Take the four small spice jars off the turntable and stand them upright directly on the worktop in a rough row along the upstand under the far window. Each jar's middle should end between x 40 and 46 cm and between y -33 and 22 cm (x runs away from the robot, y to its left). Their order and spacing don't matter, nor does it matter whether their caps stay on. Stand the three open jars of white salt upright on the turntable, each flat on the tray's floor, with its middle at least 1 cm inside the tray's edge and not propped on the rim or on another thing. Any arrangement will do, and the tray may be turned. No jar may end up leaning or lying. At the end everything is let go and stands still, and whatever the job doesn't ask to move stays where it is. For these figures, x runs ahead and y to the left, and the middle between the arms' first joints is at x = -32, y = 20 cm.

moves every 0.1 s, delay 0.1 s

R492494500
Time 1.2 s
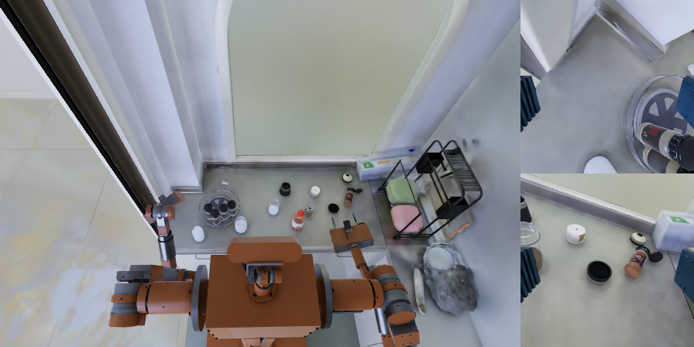C555 R601791399498534594595472512089e626791259 L407793412499583555578466553088e422797332

R484486502500499500500 L497500499
R466483503499492500500 L496500499
R451485503498487499500 L497500500
R442487503496481498500 L498500500
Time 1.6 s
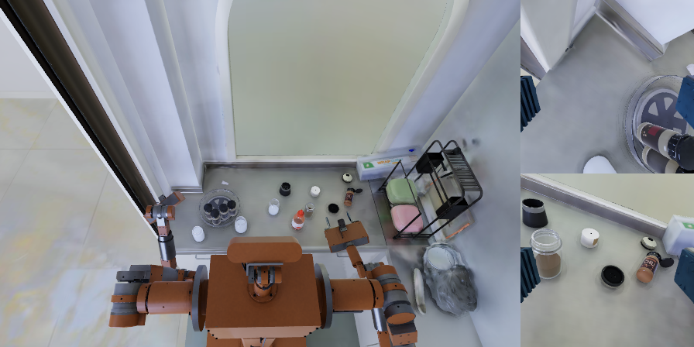C555 R589787398490538592593470523089e625794269 L407793412499583556578466553088e422797332

R437489503494477498500
R438489504494476496500
R436490505495475497500
R436490508495475497500
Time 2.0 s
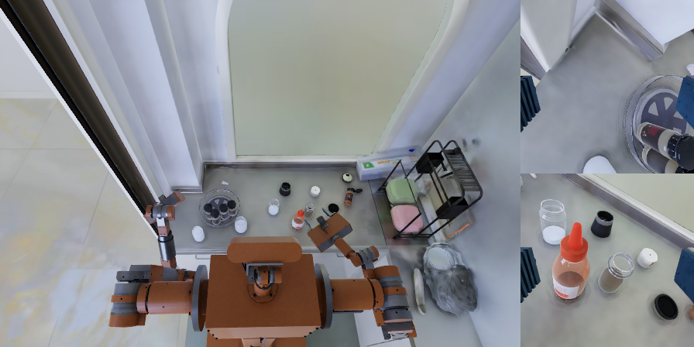C555 R564785397464548580580471553089e627799290 L407793412499583556578466553088e422797332

R437491510494475497500
R436489513494475498500
R437490515494475497500
R437490517494475497476
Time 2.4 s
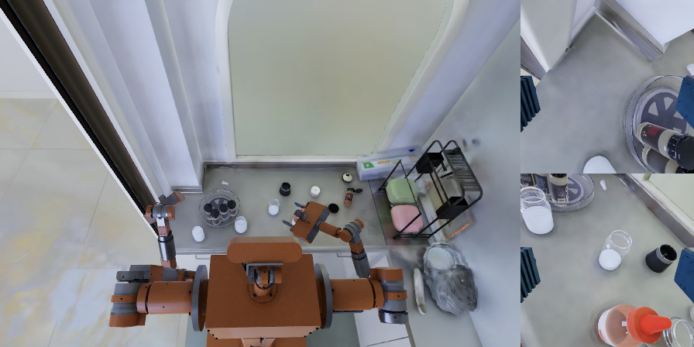C555 R537784400441558556552475582089e620798323 L407793412499583556578466553088e422797332

R438490519494476498476
R439490522494476498485
R439491523493475497495
R439492523493475497500
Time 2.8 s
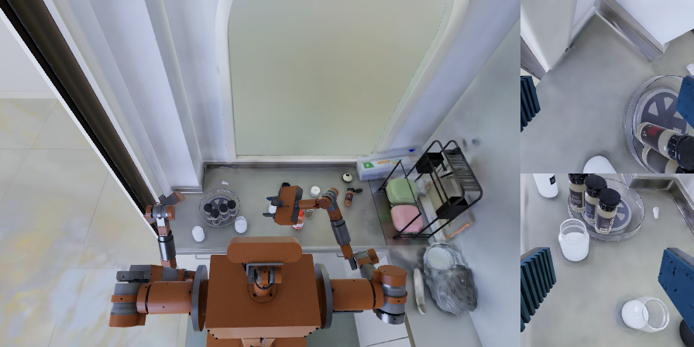C555 R507783408428567520513485598066e601787353 L407793412499583556578466553088e422797332

R440494523493475498500
R440501520493475498500
R440507517493476497500
R446515510495481497500
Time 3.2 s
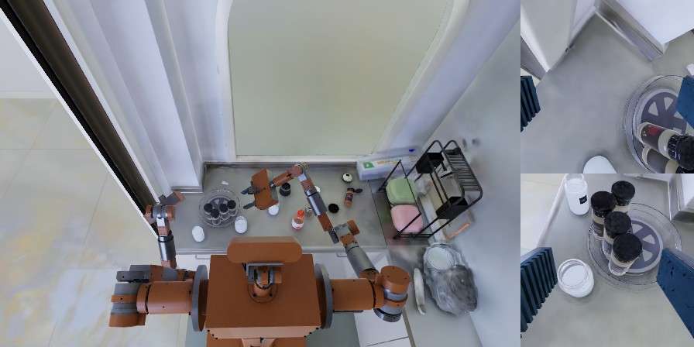C555 R486785415429570489479494598065e583772370 L407793412499583556578466553088e422797332

R451521505496485498500
R467521500497492499500e461478502
R480515497e476493495
R489506497
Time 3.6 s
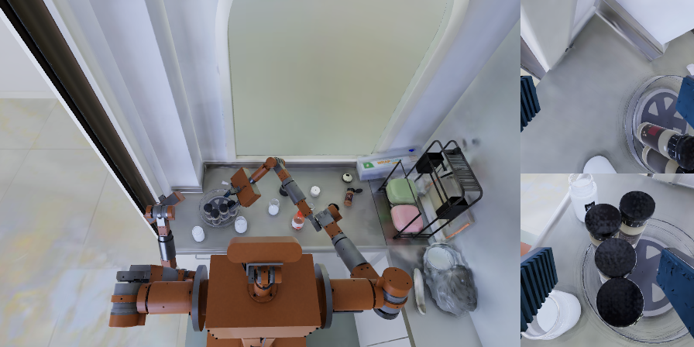C555 R469794415435571473462500592065e564758376 L407793412499583556578466553088e422797332

R497500500
R499496501
R499496502
R499497502
R499496501
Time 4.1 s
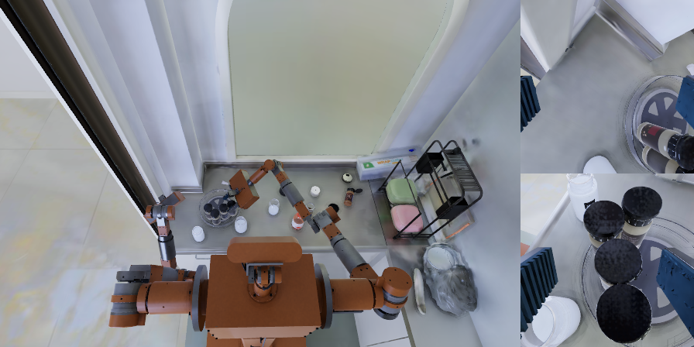C555 R468796415435571473462501592065e563759375 L407793412499583556578466553088e422797332

R500497501
hold
hold
hold
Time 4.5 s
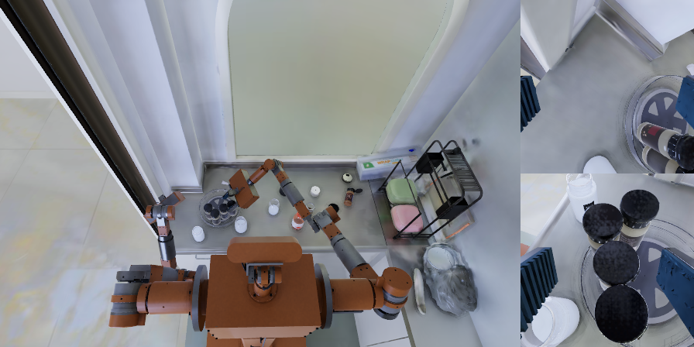C555 R468796415435571473462500592065e562758375 L407793412499583556578466553088e422797332

hold
R498507502
R496513504
R492519501
R489523499
R490519497
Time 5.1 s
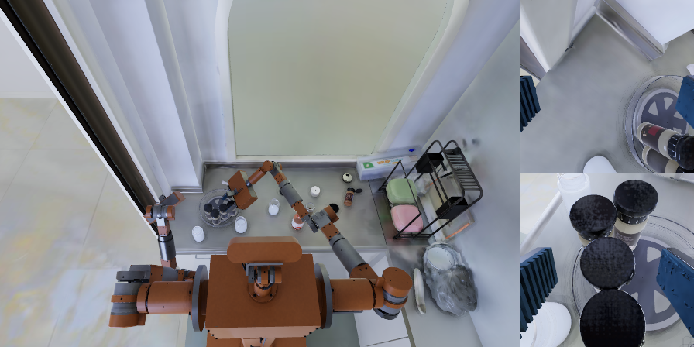C555 R465801416434570473462500593065e561758374 L407793412499583556578466553088e422797332

R492515496
R494511497
R495509498e491498497
R497504499500499500460e493498498
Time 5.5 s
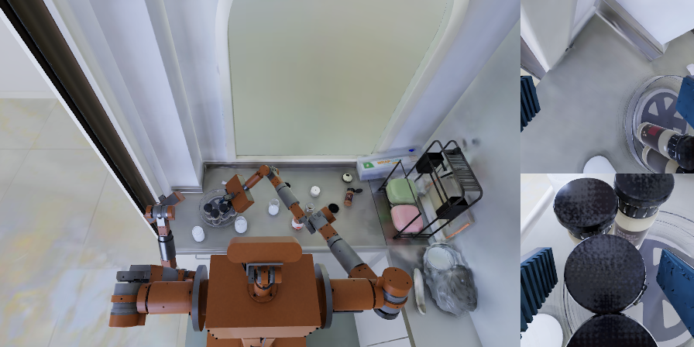C555 R462807415435571473462500593065e558758373 L407793412499583556578466553088e422797332

R498499498499499501460
R500500499500500500460
R500500500500500500460
R500500500500500500460
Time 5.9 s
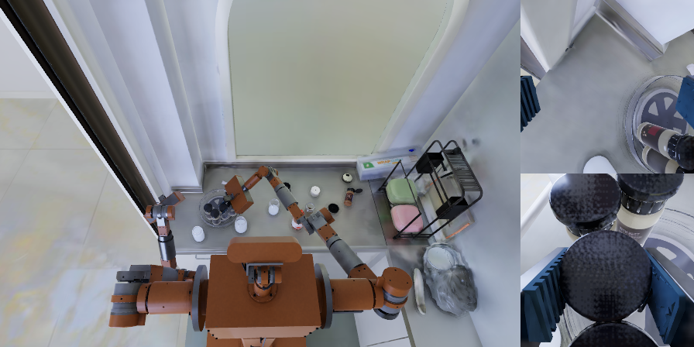C555 R462808415435571473461500592041e556757372 L407793412499583556578466553088e422797332

R500500500500500500460
R500500500500500500460
R500490500
R499479501
R499473502
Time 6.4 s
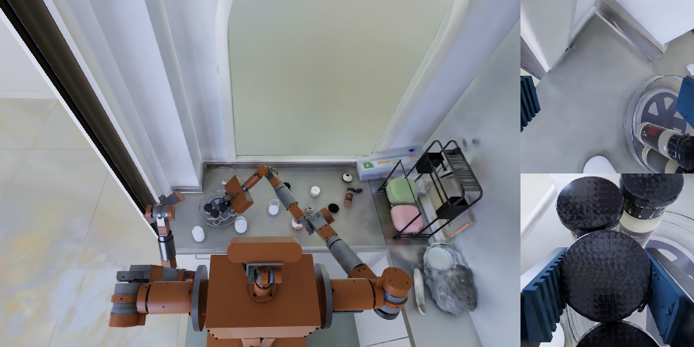C555 R461805414435571472461501592041e556757373 L407793412499583556578466553088e422797332

R500472502
R499484501
R499495501
R500500500
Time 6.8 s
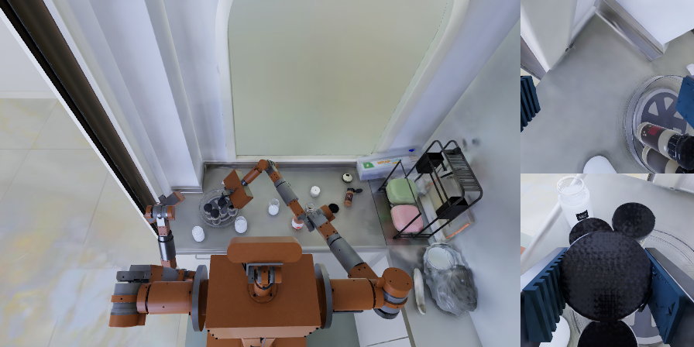C555 R461797415435571473461500592041e556755374 L407793412499583556578466553088e422797332

hold
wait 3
R500488501
R501477501500502500490
R502462507500508500490
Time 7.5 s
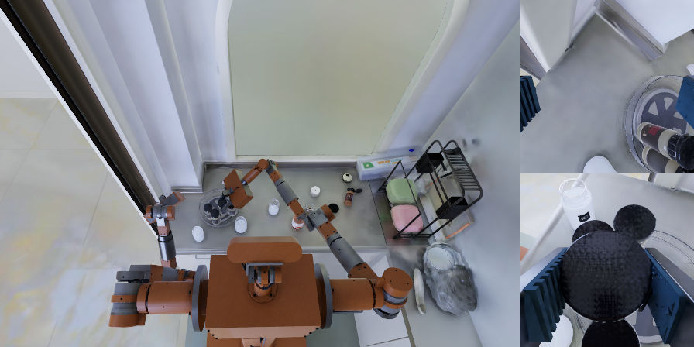C555 R461794415435571473462501592041e557754375 L407793412499583556578466553088e422797332

R503453512500513500490
R507462530501516501490
R512474546501518501490e503491506
R516496553500519500490e503494504
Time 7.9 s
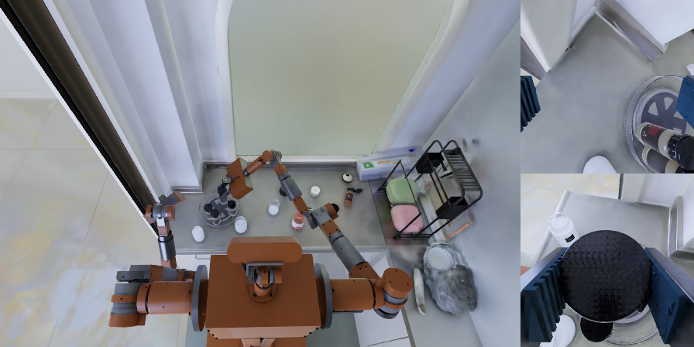C555 R463778424431571487481500598041e560753377 L407793412499583556578466553088e422797332

R515512553500519500490
R520520552500519500490
R525522551500519500490
R530522548500519500490
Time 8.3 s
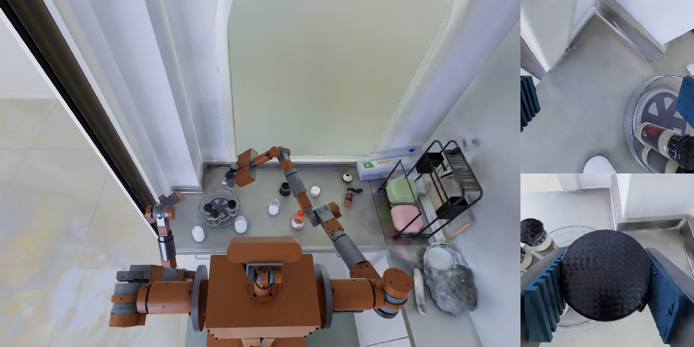C555 R470783447430571507510500599041e563752378 L407793412499583556578466553088e422797332

R534522545500519500490
R540522541499519500490
R543521538499519500490e512513496
R544524536500519500490e510514494
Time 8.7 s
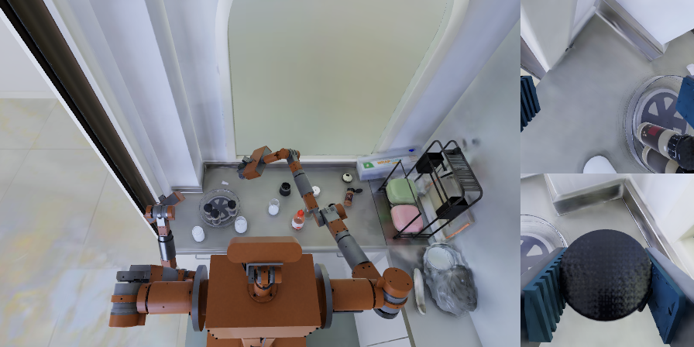C555 R485792467435571527538500592041e569755379 L407793412499583556578466553088e422797332

R541526532500518500490
R532529524500511500490
R523531517500506500490
R512527508
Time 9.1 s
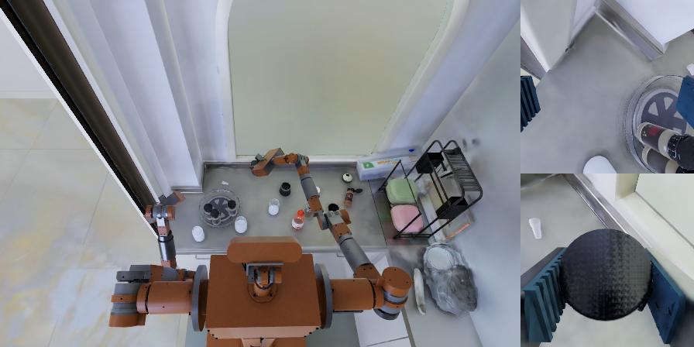C555 R500804480442571540557500582041e573759378 L407793412499583556578466553088e422797332

R504522502
R501515500
R501511500
R500506500500500500521
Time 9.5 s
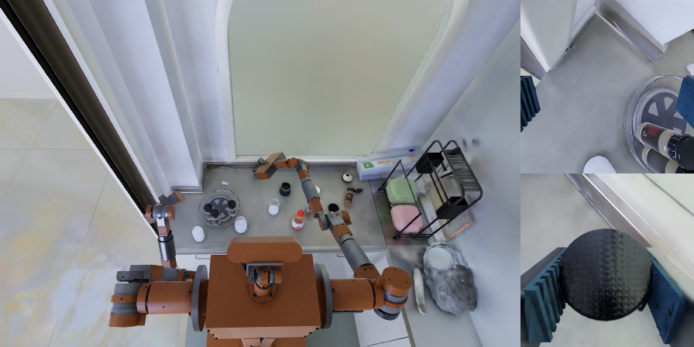C555 R502812481443571541558500581041e573760377 L407793412499583556578466553088e422797332

R500503500500500500521
R500501500500499500518
R500500500500499500506
hold
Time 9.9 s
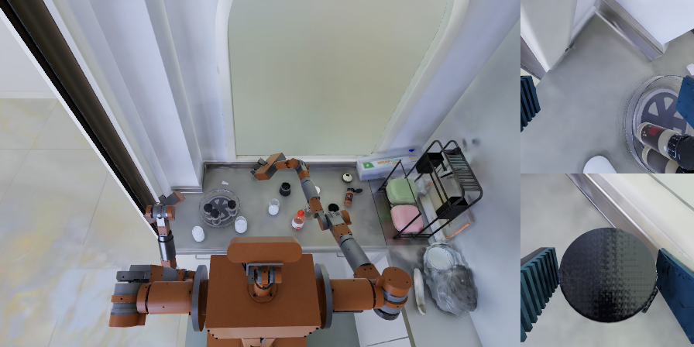C555 R502813481443571541558500582061e573760377 L407793412499583556578466553088e422797332

hold
hold
R504491496
R508483493
R503476480
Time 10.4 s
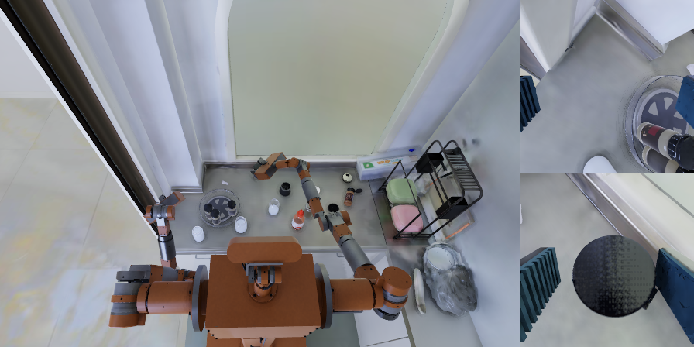C555 R503808480442570541558500582061e574763375 L407793412499583556578466553088e422797332

R495473465
R482478454
R473484449500501500500
R467489447
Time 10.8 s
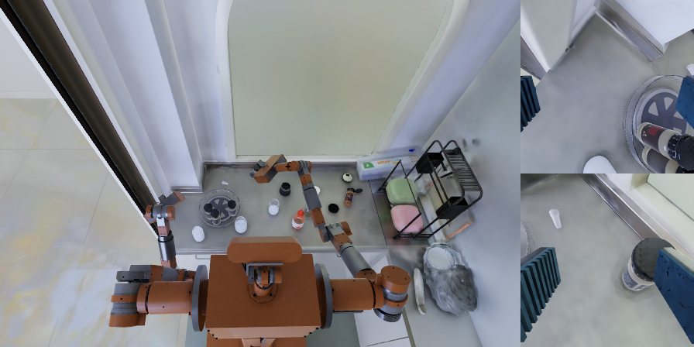C555 R499799465443571541559500581061e574772368 L407793412499583556578466553088e422797332

R465491447e477522468
R464492447500501500500e475519467
R462493447
R462494447
